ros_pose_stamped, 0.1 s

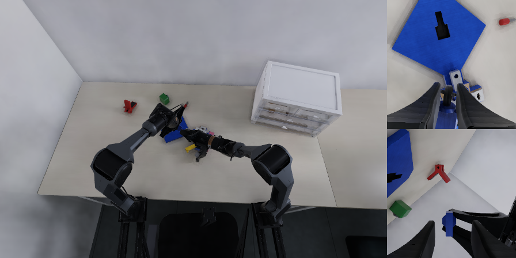R 317 76 160, 43 87 -25, -42 44 79, 34. L 358 124 162, 35 -5 -94, 76 -56 32, 14. Camera -93 13 992, 46 2 -89, 3 -100 -1
right_pose: {position: {x: 0.3172, y: 0.0763, z: 0.1599}, orientation: {x: -0.059, y: 0.787, z: 0.527, w: 0.315}}
right_gripper: {position: 0.0340}
left_pose: {position: {x: 0.3577, y: 0.1239, z: 0.1621}, orientation: {x: 0.872, y: 0.455, z: 0.147, w: 0.104}}
left_gripper: {position: 0.0144}

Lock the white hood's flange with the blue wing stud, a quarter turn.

right_pose: {position: {x: 0.3230, y: 0.0863, z: 0.1542}, orientation: {x: -0.059, y: 0.788, z: 0.524, w: 0.317}}
left_pose: {position: {x: 0.3579, y: 0.1241, z: 0.1623}, orientation: {x: 0.872, y: 0.455, z: 0.148, w: 0.104}}
left_gripper: {position: 0.0000}
